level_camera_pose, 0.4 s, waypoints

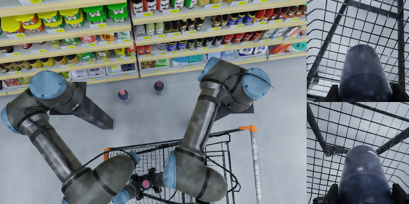R -2 1420 -163, -33 94 -12, 31 -1 -95, 79. L -63 1416 -183, 27 96 8, -30 0 95, 80. Camera 474, 1 97 23, 100 -1 0
R499855209467594488531499405079 L484854204527596508470500595080

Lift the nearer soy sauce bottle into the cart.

R498856209466593487531498405079 L486855204528596508470501595078
